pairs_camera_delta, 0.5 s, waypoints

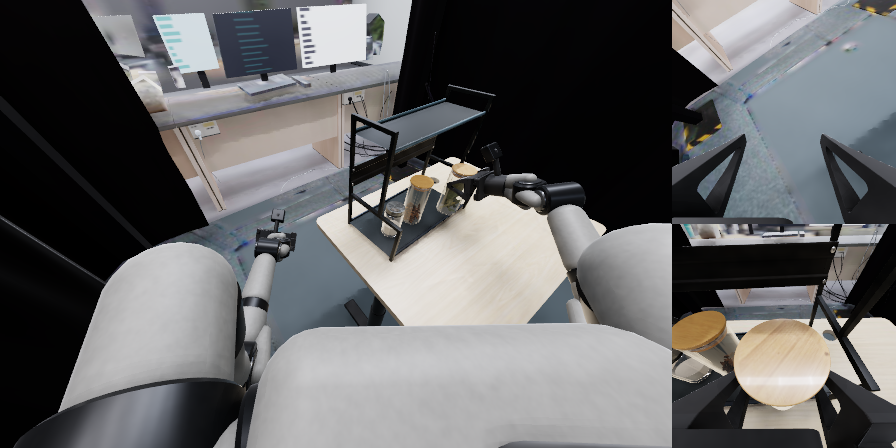R 380 -131 665, -50 -25 83, 84 -38 39, 66. L -220 52 814, -14 -7 99, 98 13 15, 89. Base. Camera 536, -2 -70 -71

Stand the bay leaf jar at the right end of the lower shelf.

R: position x=-28 y=-23 z=+30 rotation rx=+0.2 ry=-0.8 rz=-0.2 grip=-40 | base forward=+0 left=+0 turn_left=+0.0
